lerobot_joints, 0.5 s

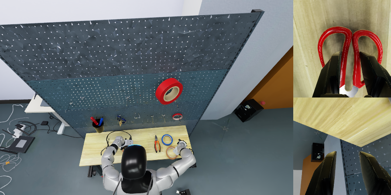R joints -68 -72 107 18 -27 13 19, 302 -353 106, 48 -33 -81, 69 71 12, 30. L joints -64 34 -67 50 0 7 -56, 300 133 32, 0 -21 -98, -100 4 0, 25. Camera -91 -58 1198, 63 0 -77, -1 -100 -1
{"right_j1.pos": -67.6, "right_j2.pos": -72.1, "right_j3.pos": 107.0, "right_j4.pos": 17.6, "right_j5.pos": -27.5, "right_j6.pos": 13.4, "right_j7.pos": 18.8, "right_grip.pos": 37, "left_j1.pos": -64.4, "left_j2.pos": 33.8, "left_j3.pos": -67.0, "left_j4.pos": 49.6, "left_j5.pos": -0.2, "left_j6.pos": 6.9, "left_j7.pos": -56.4, "left_grip.pos": 30}

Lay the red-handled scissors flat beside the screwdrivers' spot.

{"right_j1.pos": -67.6, "right_j2.pos": -72.1, "right_j3.pos": 107.0, "right_j4.pos": 17.6, "right_j5.pos": -27.5, "right_j6.pos": 13.4, "right_j7.pos": 18.8, "right_grip.pos": 37, "left_j1.pos": -66.2, "left_j2.pos": 36.1, "left_j3.pos": -73.0, "left_j4.pos": 44.0, "left_j5.pos": 10.1, "left_j6.pos": -8.1, "left_j7.pos": -55.1, "left_grip.pos": 0}
